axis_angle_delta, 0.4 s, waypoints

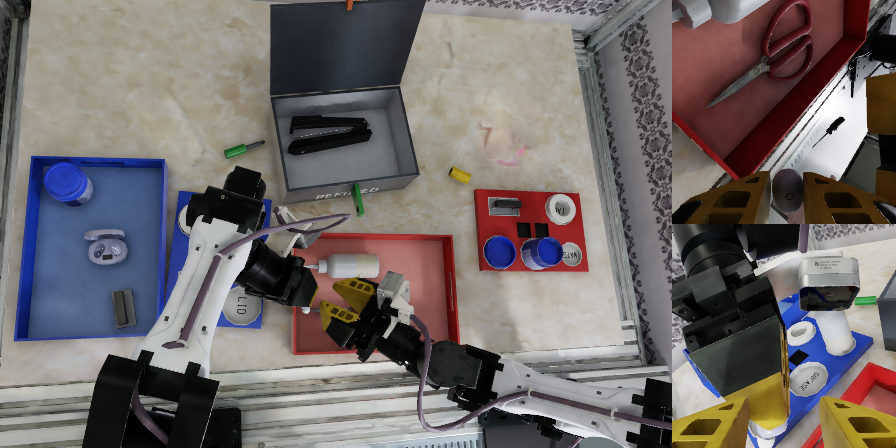R 195 69 151, 60 78 -17, 68 -61 -41, 34. L 198 109 120, -40 -66 -64, -22 -60 77, 14. Camera 153 202 860, 20 -19 -96, -5 -98 19

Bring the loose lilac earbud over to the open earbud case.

right position: -2.1 -0.9 -2.1; rotation: -0.68 0.39 0.62 5.3; gripper: 3.5
left position: 0.5 -0.3 0.1; rotation: -0.81 -0.54 0.21 2.3; gripper: 0.0
